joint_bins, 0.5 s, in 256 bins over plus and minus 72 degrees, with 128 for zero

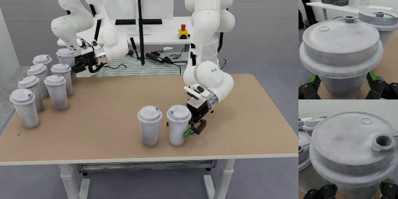R joints 42 -4 5 -157 -52 89 160, 294 -411 85, 20 -94 -27, -98 -21 0, 68. L joints -26 40 14 -97 -130 133 140, 769 102 60, 63 -73 -26, -76 -65 0, 81. Camera 1487 -26 729, -81 3 -58, 4 100 0

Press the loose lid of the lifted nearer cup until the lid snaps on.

144 131 143 133 128 127 127 91 130 108 130 101 135 121 132 242
